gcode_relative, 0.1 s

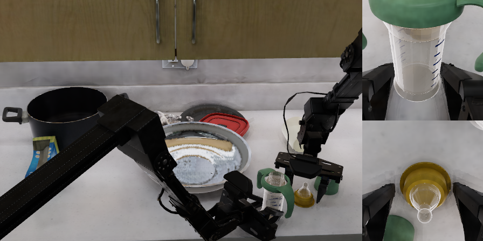R 465 -304 18, -1 -1 -100, 45 89 -1, 60. L 418 -212 23, 56 -79 -25, -82 -57 0, 46. Camera -293 24 670, 87 -3 -49, -3 -100 0

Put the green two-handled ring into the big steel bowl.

T1 G91 G1 X-0.2 Y0.0 Z18.5 A0.0 B-0.9 C2.1 S60.3
T2 G91 G1 X0.0 Y0.0 Z0.0 A0.0 B0.0 C0.0 S0.0
